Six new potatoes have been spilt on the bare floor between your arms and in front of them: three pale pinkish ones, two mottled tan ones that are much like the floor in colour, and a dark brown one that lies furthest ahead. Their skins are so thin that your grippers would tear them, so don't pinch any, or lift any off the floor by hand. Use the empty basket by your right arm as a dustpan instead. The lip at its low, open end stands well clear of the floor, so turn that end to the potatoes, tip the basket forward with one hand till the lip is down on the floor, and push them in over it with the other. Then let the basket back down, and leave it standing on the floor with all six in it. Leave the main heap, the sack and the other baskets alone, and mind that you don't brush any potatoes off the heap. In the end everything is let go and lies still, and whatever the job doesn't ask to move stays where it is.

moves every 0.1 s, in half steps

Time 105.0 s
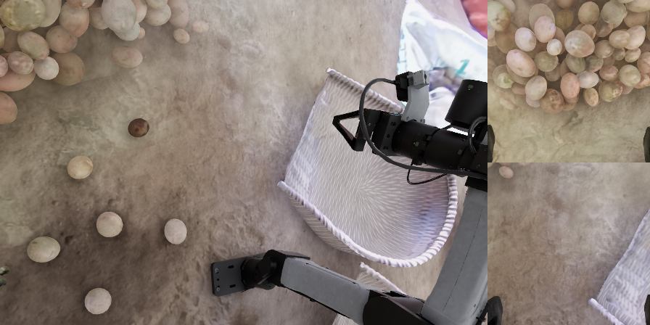C553 R633602296494589545599501511098 L455601275493589545599500514099

R523506488502510500474 L525512488500510500460
R548512473504518498474 L552522478500520500460
R567514461506526498486 L572532467500530500460
R553502466508520497500 L560518474504526502465
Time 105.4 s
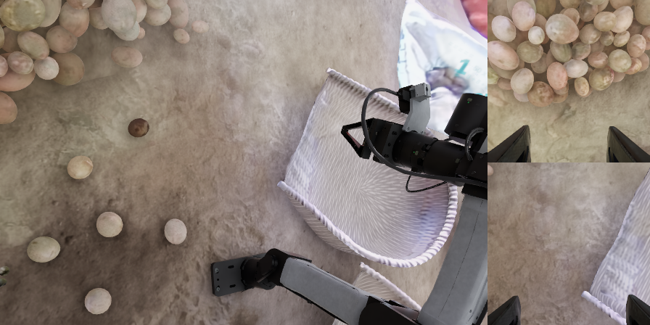C553 R640605291499589545600501500073 L462605271498590543600500505043

R548498469510518497500 L558516476506526502474
R552502472510520497500 L564520478504528500491
R565510464510524497500 L576530471502532500500
R548506473508518499500 L558522478504524500500
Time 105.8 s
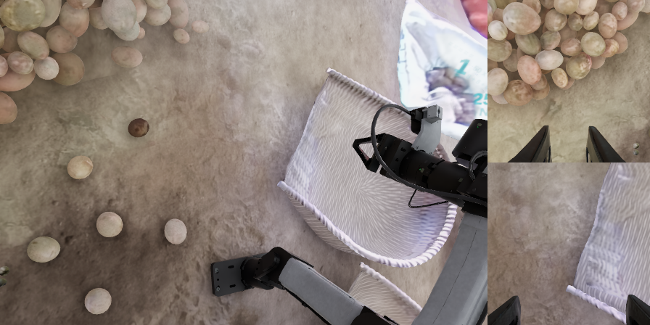C553 R650607286507588547599500485073 L473609266505590543599500489026

R546502475510516497500 L556520478504522500500
R550504475510516497500 L558522478504522500500
R560510466512522499500 L572530473502528500500
R546504473510516499500 L554524478502520500500
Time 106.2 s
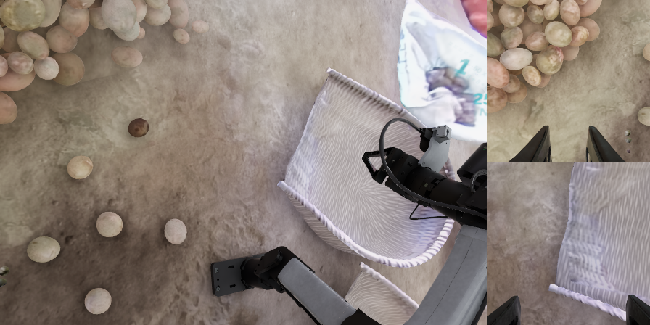C553 R660610280515587548596499471073 L484614262512590541596500472026

R544502477510514497500 L552522478504518500500
R548502477512514497500 L556524478504518500500
R560508470512520497500 L568530473504524500500
R548504475510516497500 L552522480502516498500
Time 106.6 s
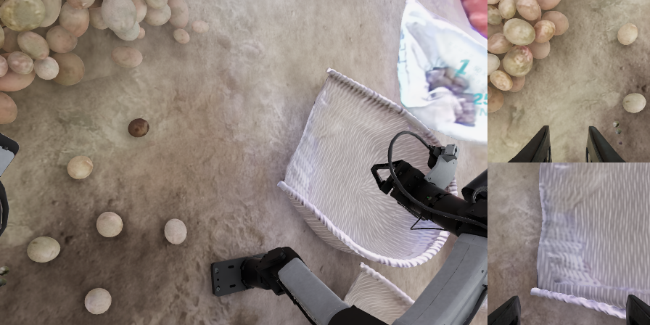C553 R669612274522585548591500459073 L494618256518590539590500457026

R546502479510514495500 L549522483504514498500
R550502477510514495500 L555524482504516498500
R560506470512520495500 L570530473504522498500
R548502477510516495500 L553522482504516498500
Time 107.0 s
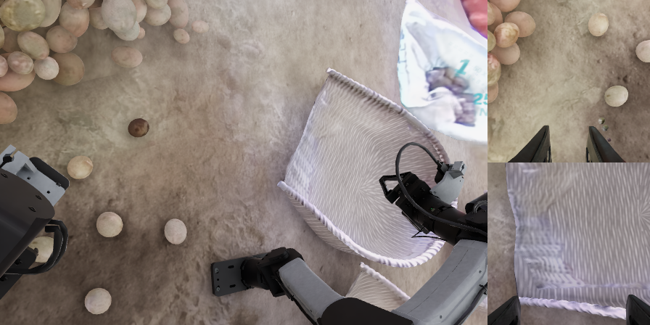C553 R679614268529584547585500447073 L505623252523591535583500444026

R547502481510514495500 L551522484504514498500
R554502480510516495500 L557524484504516498500
R566508471510522495500 L570530475504522498500
R554508480508516497500 L555524484502516498500
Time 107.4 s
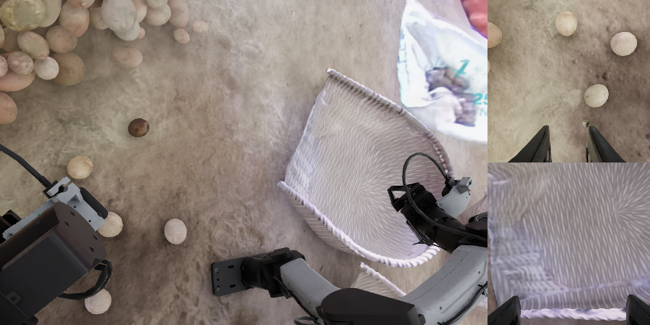C553 R687616263536582545578500437073 L514627247528591532574500433026

R553508482510516497500 L555524486502514498500
R560506480510518495500 L563526484504518498500
R570510471510524495500 L574534477502524498500
R556508478510518497500 L559528482502518498500
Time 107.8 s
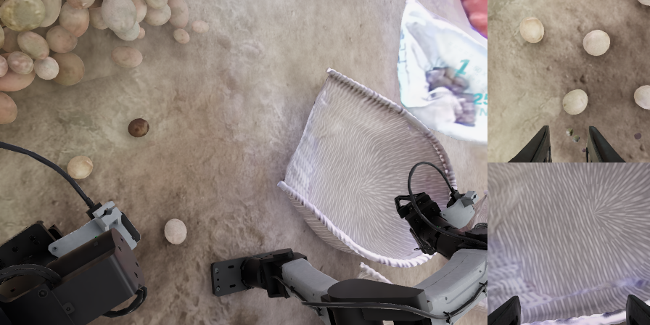C553 R696618258542580542570501428073 L524632243531591527565501424026

R558508478510518497500 L559524484502516496500
R562506476512520497500 L566524481504520496500
R572510471512526495500 L576532473502526496500
R558508478510520497500 L561528482502520498500
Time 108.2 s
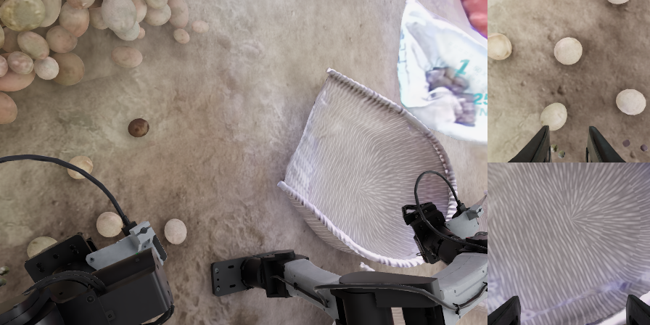C553 R706621252548579539561502421073 L534637238534591523555500416026

R558508478510522497500 L561526482502520496500
R564504474510524495500 L570526477502524496500
R575508465510530495500 L580532470502530496500
R562506472508524495500 L564528474500526498500
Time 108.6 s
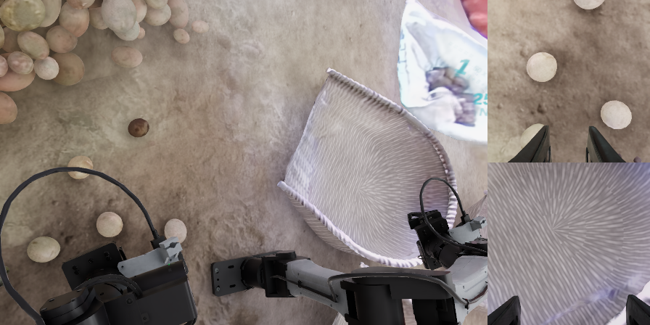C553 R715624248553577536551505414073 L544642235536591519544501410026

R566506469508526495500 L541512487500516496500
R573504463509528493500 L520498495500508494500
R583508456509534493500 L512494497500506494500
R588510452507528492500 L508496497500504496500
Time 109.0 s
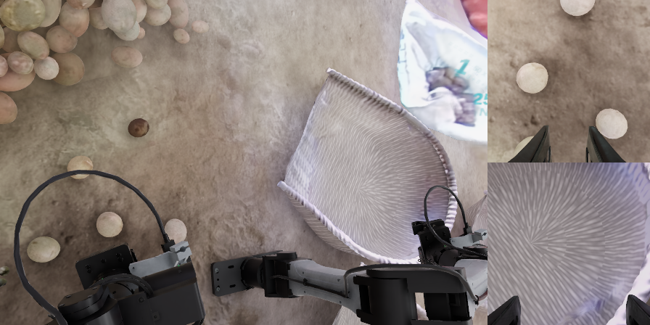C553 R724628242557577531539508408073 L547643234538591518541501409026

R591506454505520492500 L508496495
R587498456505512490500 L506496494
R589496458503506488500 L504498494
R583498464503502488500 L504498496
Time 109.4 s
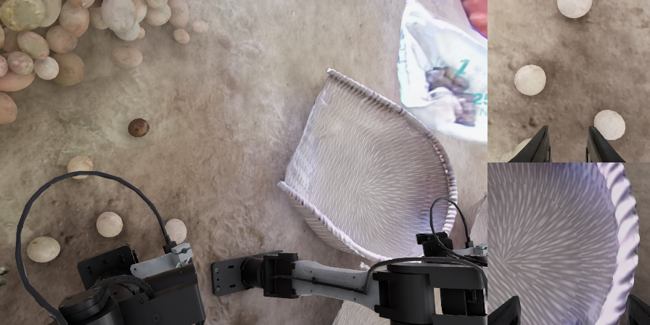C553 R736633235559577526531509405073 L547643234539591518540501408026

R578498469503498488500
R560494480503496490500
R551490486503496490500
R545488487503494490500
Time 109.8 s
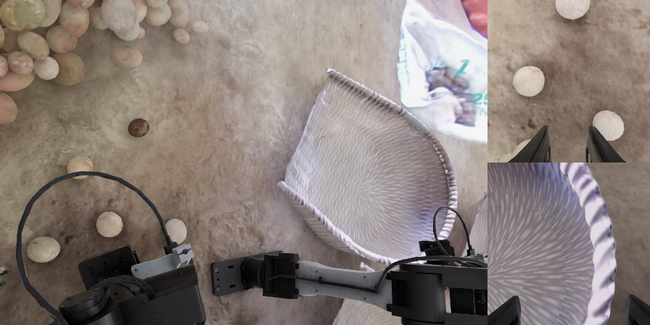C553 R744636231560576526530509405073 L547643234539590518540501408026

R545488487501494490500
R541492487501496492500
R535492488500496494500
R531490492502496494500
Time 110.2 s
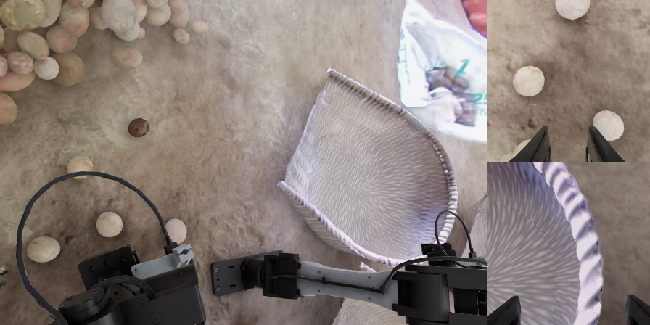C553 R748637228560576526530509405073 L547643234539590518540501408026

R529488492502496494500
R527490492502496494500
R529492492502496494500
R524492494502496494500
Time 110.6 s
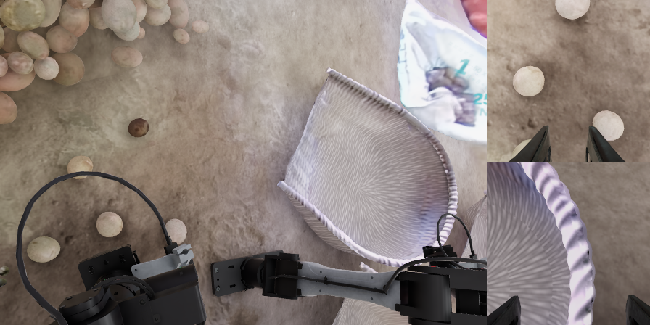C553 R751638227560575527531509405073 L547643234539590518540501408026

R520490497502498494500
R516486499502498494500
R516484501500498494500
R514484501502498494500
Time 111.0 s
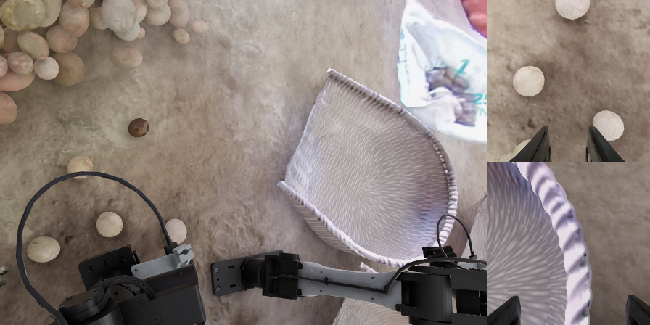C553 R751638227560575527531509405073 L547643234539590518540501408026

R514486501502498494500
R512490501
R508494501
R504498498
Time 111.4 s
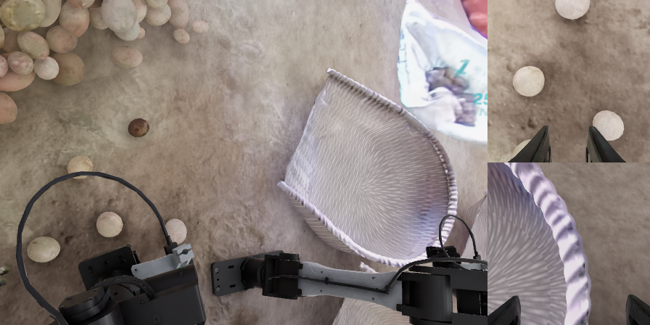C553 R753637227562574528532509406073 L547643234539590518540501408026

hold
hold
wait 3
R512522505
R523542510
